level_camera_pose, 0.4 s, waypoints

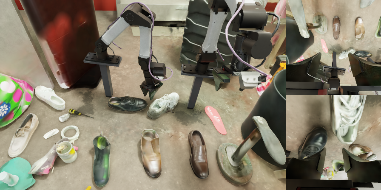R 38 885 800, 20 98 -7, 63 -19 -76, 51. L 324 517 505, 1 92 -40, -100 0 -1, 86. Camera 1019, 0 74 67, 100 0 0
R509721450520598493563481424051 L581629376501592460400500499086

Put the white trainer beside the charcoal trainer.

R514720450524595519577494436050 L581629376500592460400500499087
